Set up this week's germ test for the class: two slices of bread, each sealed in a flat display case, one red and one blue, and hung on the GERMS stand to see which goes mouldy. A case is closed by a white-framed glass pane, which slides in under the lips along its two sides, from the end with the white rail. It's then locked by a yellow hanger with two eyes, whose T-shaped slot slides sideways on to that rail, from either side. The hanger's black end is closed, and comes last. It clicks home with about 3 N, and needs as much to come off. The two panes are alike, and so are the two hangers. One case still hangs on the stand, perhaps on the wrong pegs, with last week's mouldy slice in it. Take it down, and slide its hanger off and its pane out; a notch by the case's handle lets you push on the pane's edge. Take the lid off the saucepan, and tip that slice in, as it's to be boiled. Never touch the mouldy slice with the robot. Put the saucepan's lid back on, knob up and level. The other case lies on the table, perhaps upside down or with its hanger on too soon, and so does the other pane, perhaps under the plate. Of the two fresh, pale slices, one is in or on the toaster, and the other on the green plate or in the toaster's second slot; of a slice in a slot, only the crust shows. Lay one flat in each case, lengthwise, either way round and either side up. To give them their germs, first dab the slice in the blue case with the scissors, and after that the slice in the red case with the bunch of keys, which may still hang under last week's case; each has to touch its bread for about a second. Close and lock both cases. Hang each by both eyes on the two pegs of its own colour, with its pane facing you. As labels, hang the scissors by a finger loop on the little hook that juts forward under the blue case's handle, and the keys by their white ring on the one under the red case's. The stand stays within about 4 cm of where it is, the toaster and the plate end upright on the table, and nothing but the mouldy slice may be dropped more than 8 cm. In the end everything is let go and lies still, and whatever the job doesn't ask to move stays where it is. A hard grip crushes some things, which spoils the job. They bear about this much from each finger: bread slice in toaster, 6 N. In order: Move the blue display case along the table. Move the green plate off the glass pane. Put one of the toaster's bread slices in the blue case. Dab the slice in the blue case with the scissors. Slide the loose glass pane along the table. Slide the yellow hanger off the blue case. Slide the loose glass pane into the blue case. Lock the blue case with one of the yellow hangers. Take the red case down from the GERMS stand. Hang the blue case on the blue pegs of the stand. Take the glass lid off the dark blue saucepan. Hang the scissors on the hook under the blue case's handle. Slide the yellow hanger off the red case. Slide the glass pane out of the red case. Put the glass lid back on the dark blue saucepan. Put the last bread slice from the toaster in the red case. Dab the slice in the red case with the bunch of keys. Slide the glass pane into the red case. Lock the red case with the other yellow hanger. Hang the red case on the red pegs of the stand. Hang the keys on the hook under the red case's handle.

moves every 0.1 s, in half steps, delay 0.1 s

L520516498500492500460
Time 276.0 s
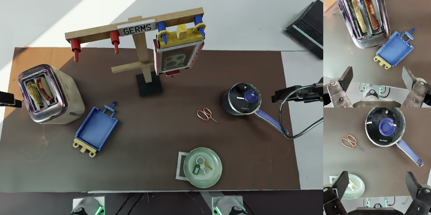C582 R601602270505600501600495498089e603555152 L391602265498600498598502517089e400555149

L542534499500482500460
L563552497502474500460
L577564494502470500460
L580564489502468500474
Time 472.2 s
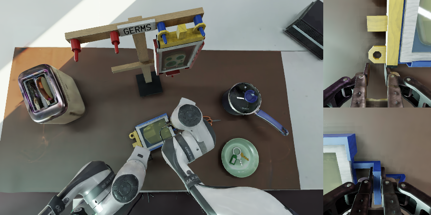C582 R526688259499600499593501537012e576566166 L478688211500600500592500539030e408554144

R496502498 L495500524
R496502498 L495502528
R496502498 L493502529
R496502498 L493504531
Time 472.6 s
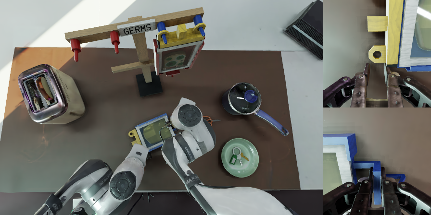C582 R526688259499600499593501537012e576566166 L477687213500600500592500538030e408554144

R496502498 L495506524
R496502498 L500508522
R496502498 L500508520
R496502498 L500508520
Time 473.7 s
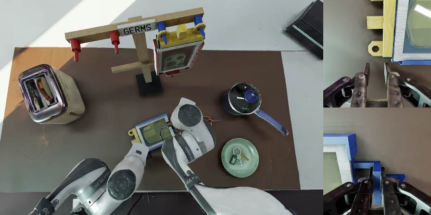C582 R526688259499600499593501537012e576566166 L477679214499600498593501538030e404554142

R496502498 L421410503
R496502498 L407436506
R496502498 L423466504
R496502498 L423474502
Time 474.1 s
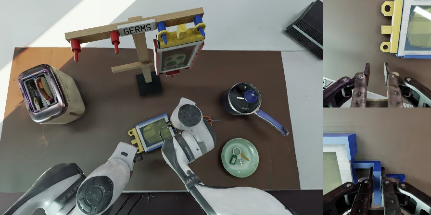C582 R526688259499600499593501537012e576566166 L468663216501600498592500540030e392554134

R496502498 L426476500
R496502498 L428474500
R496502498 L432472501
R496502498 L448480498506502501500
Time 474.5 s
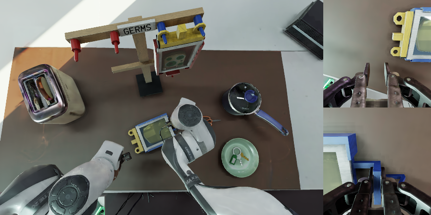C582 R526688259499600499593501537012e576566166 L458659217500600497592501540030e386555130

R496502498 L456484497506502501500
R496502498 L462488496506502503500
R496502498 L464492496506502503500
R496502498 L468492499506502503500
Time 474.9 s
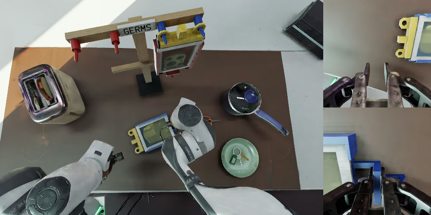C582 R526688259499600499593501537012e576566166 L452656218501600497592500540030e382556127

R496502498 L470494499506502503500
R496502498 L470494499
R496502498 L470494499
R496502498 L470494499
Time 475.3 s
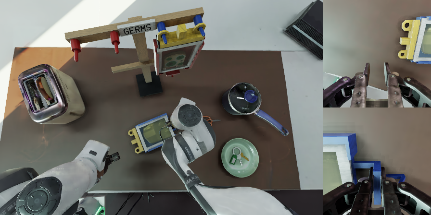C582 R526688259499600499593501537012e576566166 L449654218501600497592500540030e381556126

R496502498 L476496497
R496502498 L480498496
R496502498 L486500496
R496502498 L489502495506502503500
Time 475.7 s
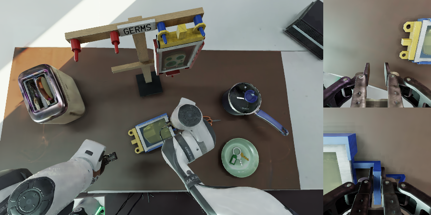C582 R526688259499600499593501537012e576566166 L448653218501600497592500540030e380557125

R496502498 L488504497
R496502498 L488504497
R496502498 L490502495
R496502498 L496500496
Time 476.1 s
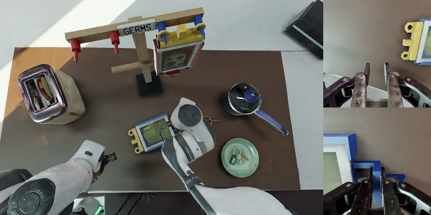C582 R526688259499600499593501537012e576566166 L446653218499600498592501538030e379557124

R496502498
R496502498
R496502498 L504502504
R496502498 L504502504
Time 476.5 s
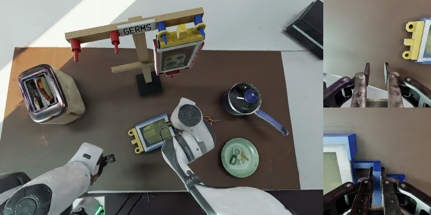C582 R526688259499600499593501537012e576566166 L446653217500600500593500538030e377557123

R496502498 L504502504
R496502498 L504502504
R496502498 L502502502
R496502498
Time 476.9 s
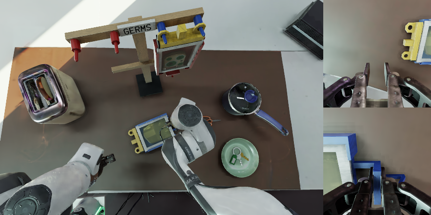C582 R526688259499600499593501537012e576566166 L446653217500600500592500539030e377557122

R496502498
R496502498
R498480498
R498456498498500504490
R512434485497500508490
R523410472497502510490
R539412454499502510490
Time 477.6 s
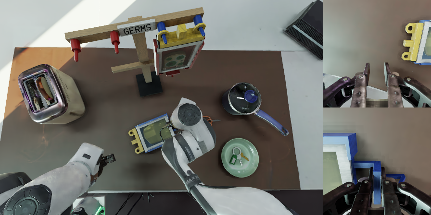C582 R527687258500600497593501537012e577565166 L446653217500600500592500539030e377557123

R551418435503504512490
R561430420505504511490
R550438431507502511490
R548442433509502511490
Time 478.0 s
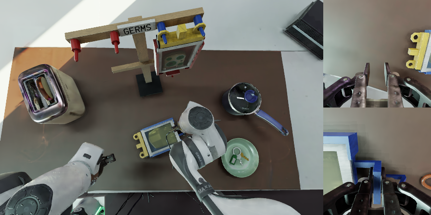C582 R535684250500600494593502536012e582561161 L446654217500600500592500539030e377557123

R547444435511504511490 L502498502
R554446431511506511490 L502498502
R542446444513506511490 L502498502
R544446442513508511490
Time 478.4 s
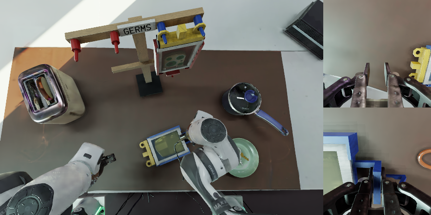C582 R544683239500600492593503536012e591557153 L446654218500600500592500539030e378557123

R545446439513508511490
R552448433513508509490
R540448446513508511490
R540450444515508512490
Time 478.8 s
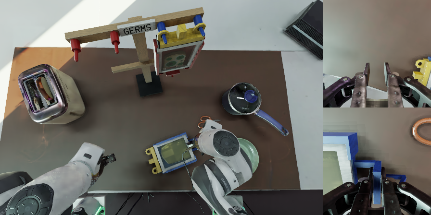C582 R551683231500600492594503534013e598554146 L446654218500600500592500539030e378557123

R542452444515508512490
R544454442515510512490
R533454455515508512490
R519470470515508512490
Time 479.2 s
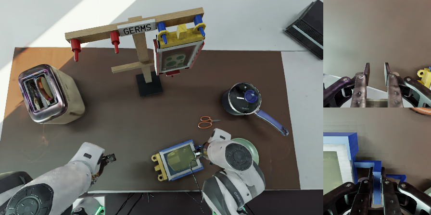C582 R559683222500600491594503533013e605553139 L446654218500600500592500539030e378557123

R507482487515506512490
R500494496515506510490
R498490504515506510490
R495488510513506509490
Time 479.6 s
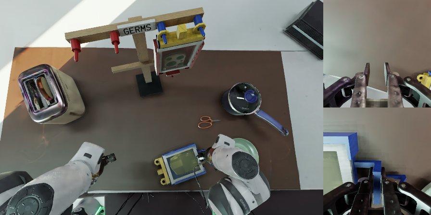C582 R562686217499600492595504532013e608553135 L446654218500600500592500539030e378557123

R494486515513506507490
R492486519513506507490
R492488519513506507490
R492494517511506507490
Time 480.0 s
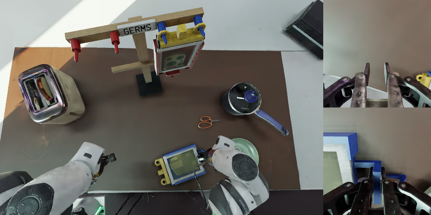C582 R562687216498600493595504532012e608553135 L446654218500600500592500539030e378557123

R492498517511504507490
R492498519510504505490
R492496519510504505490
R492494519510504505490
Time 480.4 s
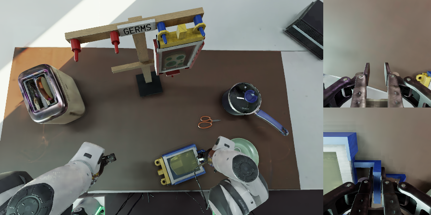C582 R562688216497600494595504532012e608553135 L446654218500600500592500539030e378557123

R492494519510504505490
R492494519510504505490
R492494519510504505490
R492494519510504505490
R492494519510504505490
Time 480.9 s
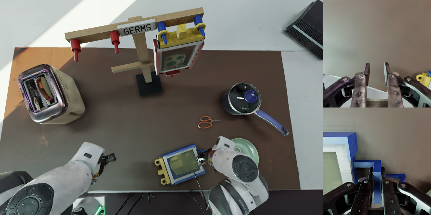C582 R562688216497600494595505532012e608553135 L446654218500600500592500539030e378557123

R492494515508504505490
R495494508504504502490
R498494504
R498494502
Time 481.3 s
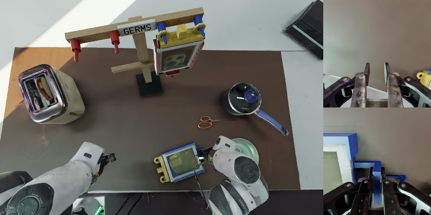C582 R561688218495600498595505531012e608553135 L446654218500600500592500539030e378557123

R498494500
R498494500
R498494498
R498494498
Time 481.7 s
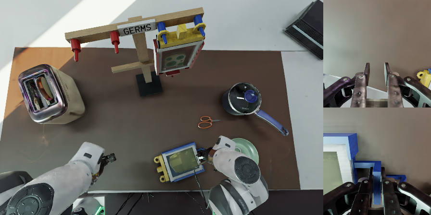C582 R561688219495600498595505530012e608553135 L446654218500600500592500539030e378557123

R498494498
R498494498
R498494498
R498494498
R498494498500500500514
R498494498500498500511
R498496498500498500511
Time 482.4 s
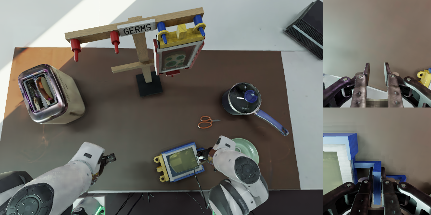C582 R561688219495600498595505529017e608553135 L446654218500600500592500539030e378557123

R500498496
R503502490
R503504488
R503504488
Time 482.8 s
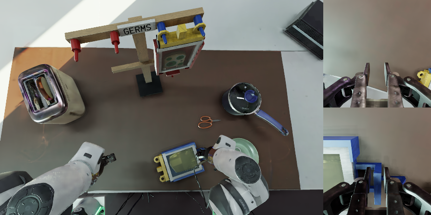C582 R561687220495600499595505530023e609553135 L446654218500600500592500539030e378557123

R503502492
R503502494
R503502494
R502502496
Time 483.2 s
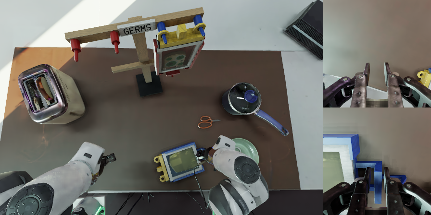C582 R561687219495600498595505530023e609553135 L446654218500600500592500539030e378557123

R502470498
R504440500
R506412503
R505394507
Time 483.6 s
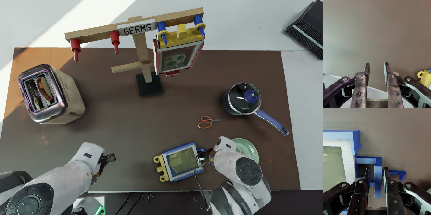C582 R561684218496600497595505531023e611553133 L446654218500600500592500539030e378557123

R505420511
R507452511
R507484511
R507500511500506496500
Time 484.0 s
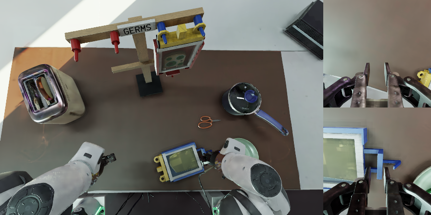C582 R561672217494600498594507532023e617554125 L446654218500600500592500539030e378557123

R505506511500506496500
R505506511500506496500
R505506511
R503506510
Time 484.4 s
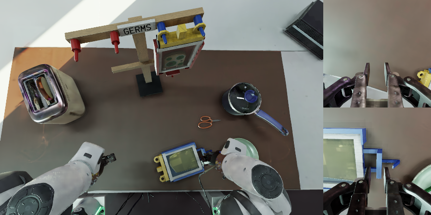C582 R562672218494600499595506531023e617554124 L446654218500600500592500539030e378557123

R501506508
R499506508
R497504508
R497502508
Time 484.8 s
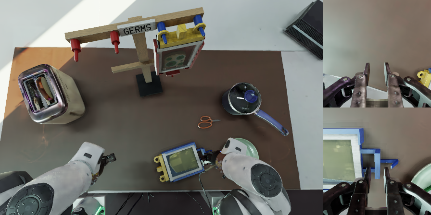C582 R562673218495600498595505530023e617554125 L446654218500600500592500539030e378557123

R497500508
R497498506
hold
hold
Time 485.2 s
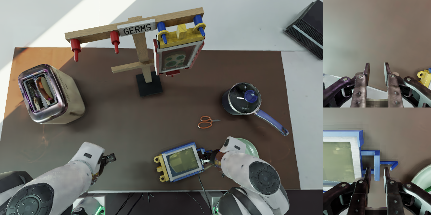C582 R562673219496600498595505530023e616554126 L446654218500600500592500539030e378557123

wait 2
R505492507e500500500
R521472532500502500500e496500502
R547440567500506500500e489498505
R581404601500510498500e483498510
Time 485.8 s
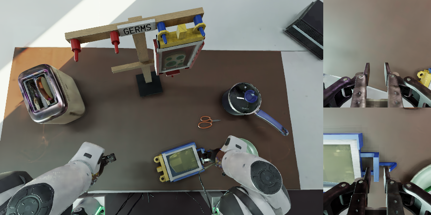C582 R564670223495600500596505527023e615554126 L446654218500600500592500539030e378557123

R619374626498512496500e476496517
R650350635496512496500e471496527
R673334630496514496500e470496537
R687328611494514495500e471496545
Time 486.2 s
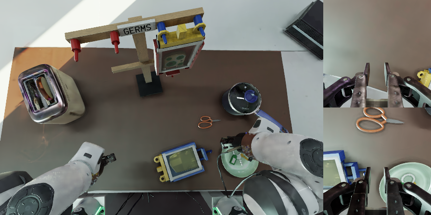C582 R581651239497600502598503520023e613553126 L446654218500600500592500539030e378557123

R690332587494514495500e475496548
R679342560494512497500e480498550
R657362537494510499500e485498547
R623390519494506501500e491500543
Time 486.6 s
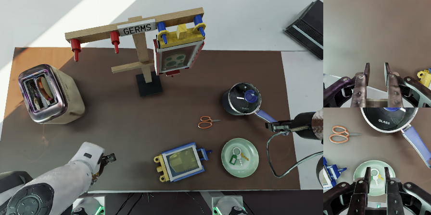C582 R611625252501600503600499509023e610553130 L446654218500600500592500539030e378557123

R578426508494502501500e494500536
R534462504494498503500e497500528
R506488503493496505500
R494498499493494505500
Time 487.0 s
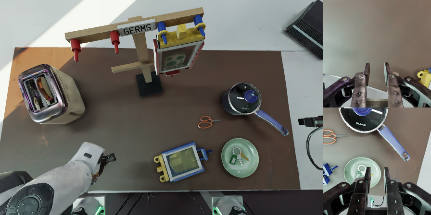C582 R625613254502600502600497505023e609553133 L446654218500600500592500539030e378557123

R492500497495494506500
R492498495495494506500
R493496493497494506500
R492496495497494506500
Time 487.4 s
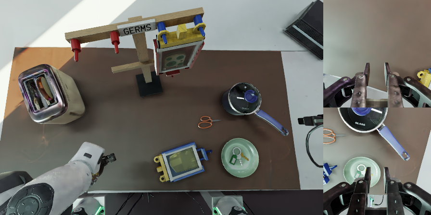C582 R625613254503600500600497505023e609553135 L446654218500600500592500539030e378557123

R492498497499496506500
R494500499
hold
hold
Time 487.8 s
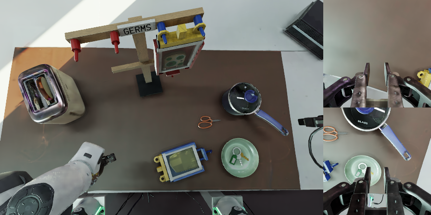C582 R624613254501600500600499507023e609553135 L446654218500600500592500539030e378557123

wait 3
L500498504e502500502
L496498514503504506500e509496507
L491494531508510515500e523492515
L484492553513518526500e539488526
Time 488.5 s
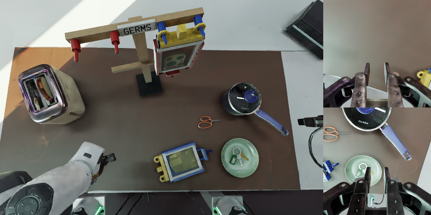C582 R624613254500600500600500507023e609553135 L446653218499600500592501539030e378557123

L482490576518526538500e560482539
L485488599521534549500e584478555
L493486620524540559500e605476572
L505484639525546567500e624476584
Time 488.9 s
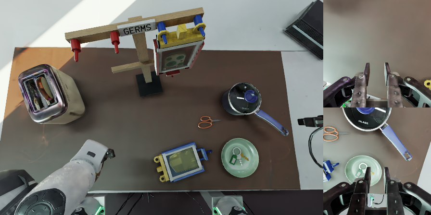C582 R624613254500600500600500508023e609553135 L442650227485598511595511529030e382556126

L518480653526550573500e636482595
L535476663526554577500e644492602
L554474669524556579500e649502607
L576474673523558581500e651516611
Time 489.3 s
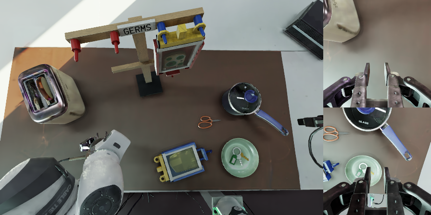C582 R624613254500600500600500508023e609553135 L444644246460585534591540510030e396554136

L600478674523560581500e648528615
L624486670522560579500e644542618
L645496661520560577500e640554618
L663506651520558575500e634566615
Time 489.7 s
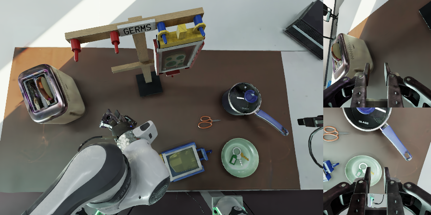C582 R624613254500600500600500508023e609553135 L457636270445558560570571495030e414556148

L676518636520556571500e627576610
L688530619521554567500e619586606
L690542603519552562500e610592600
L685554589516548556500e598596595
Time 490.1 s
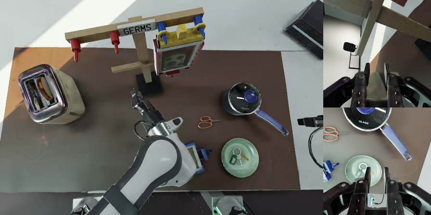C582 R624613254500600500600500508023e609553135 L481632288451528582539592492030e430564161

L673562577515542550500e585598588
L658566566513538544500e574598580
L639570555510532537500e562594573
L620572545508528533500e551588564
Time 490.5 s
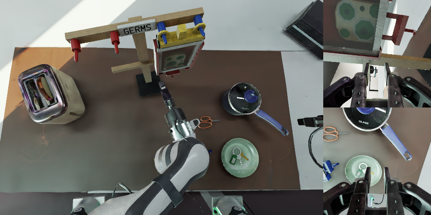C582 R624613254500600500600500508023e609553135 L507633296466507594515599498030e442575170

L599570537505522527500e542578557
L575568530502516522500e531568548
L552564526498512516500e522554539
L530558521497508512500e513540532
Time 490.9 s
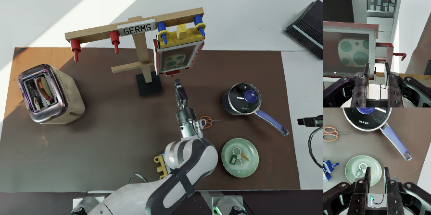C582 R624613254500600500600500508023e609553135 L521636299476497597505600504030e447583175

L516554518495506510500
L510552515493504509500
L509552513493504509500
L509554513493504507500
